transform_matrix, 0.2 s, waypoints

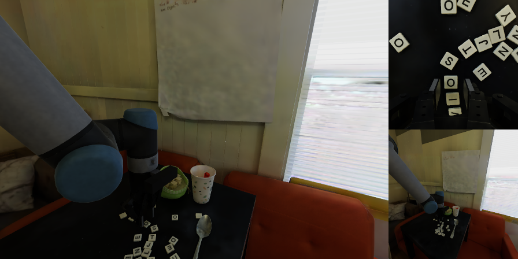R 443 -58 34, 0 0 -100, -100 -7 0, 30. Camera 203 -382 400, 79 55 -26, 58 -81 4
matrix: 0.074 -0.997 -0.002 0.443 -0.997 -0.074 -0.002 -0.058 0.002 0.003 -1.000 0.034; gripper: 0.030

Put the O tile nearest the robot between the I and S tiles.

matrix: 0.065 -0.998 0.001 0.444 -0.998 -0.065 -0.006 -0.058 0.006 -0.001 -1.000 0.124; gripper: 0.085
